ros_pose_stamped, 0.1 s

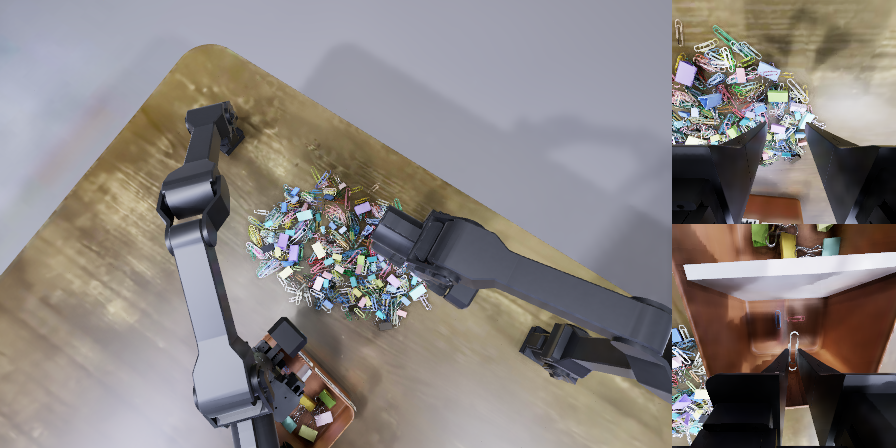R 328 -37 64, 9 0 -100, 98 -16 9, 7. L 20 97 88, -1 -1 -100, 1 100 -1, 42. Camera 152 7 772, -17 -11 -98, -57 82 0
right_pose: {position: {x: 0.3280, y: -0.0374, z: 0.0636}, orientation: {x: 0.762, y: 0.646, z: 0.035, w: 0.028}}
right_gripper: {position: 0.0069}
left_pose: {position: {x: 0.0203, y: 0.0970, z: 0.0877}, orientation: {x: -0.004, y: -1.000, z: 0.003, w: 0.004}}
left_gripper: {position: 0.0421}

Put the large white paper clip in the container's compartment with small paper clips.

right_pose: {position: {x: 0.3281, y: -0.0360, z: 0.0458}, orientation: {x: 0.762, y: 0.646, z: 0.022, w: 0.029}}
right_gripper: {position: 0.0022}
left_pose: {position: {x: 0.0042, y: 0.0862, z: 0.0837}, orientation: {x: -0.001, y: -1.000, z: -0.001, w: 0.004}}
left_gripper: {position: 0.0415}
